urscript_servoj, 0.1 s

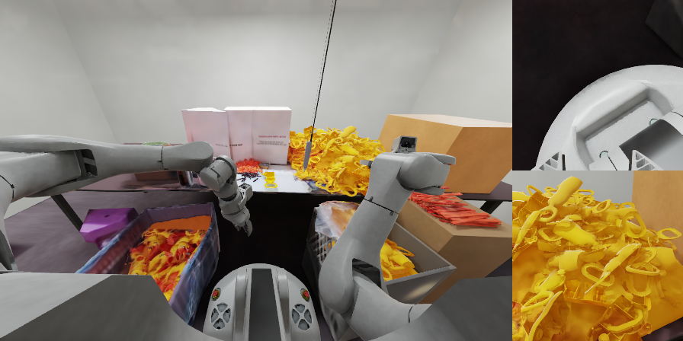R joints -64 16 17 -141 -76 -75 53, 318 -491 308, 83 -45 -34, -47 -88 0, 119. L joints 1 52 96 -120 -137 47 60, 192 77 60, 23 -15 -96, -53 -85 0, 44. Base. Camera -241 24 573, 89 0 -46, 1 -100 0
servoj([-1.1195, 0.2877, 0.3037, -2.4635, -1.3286, -1.3161, 0.9224]) # right
rq_move(3) # right
servoj([0.0169, 0.9105, 1.6772, -2.0933, -2.3981, 0.8148, 1.0385]) # left
rq_move(162) # left
set_base([0.000, 0.000, 0.0000])

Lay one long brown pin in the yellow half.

set_base([0.010, 0.000, -0.0004])
